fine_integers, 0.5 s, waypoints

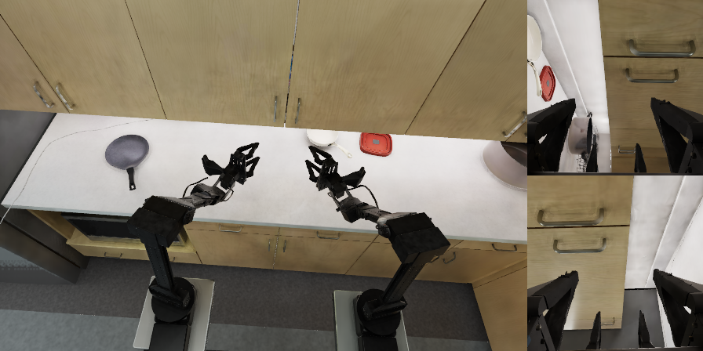R 470 -101 354, 87 50 0, 0 1 -100, 74. L 477 85 349, 86 -51 -1, 1 0 100, 74. Camera -176 42 1183, 56 1 -83, 5 -100 2
47048,-10058,35444,-14027,8222,-8130,7433,47729,8461,34921,14175,8208,7981,7431

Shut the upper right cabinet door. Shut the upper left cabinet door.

done
